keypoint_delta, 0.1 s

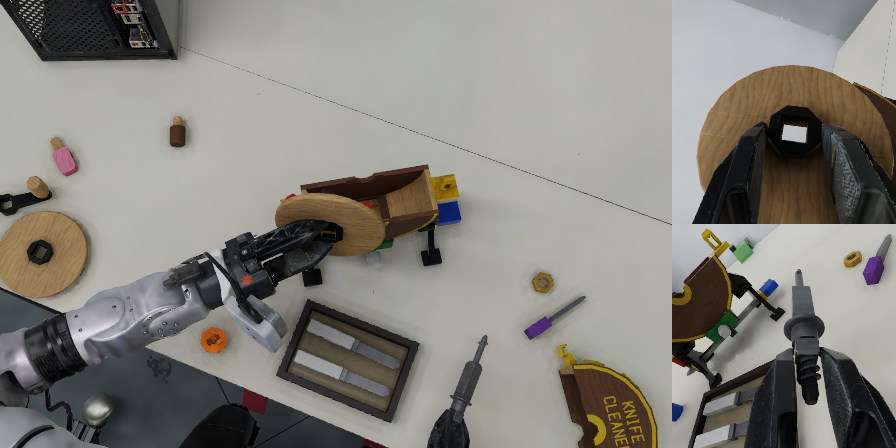R 127 854 44, 24 24 94, 74 58 -34, 12. L -17 743 223, 92 -8 39, 20 95 -26, 31. Camera 942, 0 95 30, 100 0 0

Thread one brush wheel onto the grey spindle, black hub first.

R503468510484463504462457520 L542488510497449498509506472
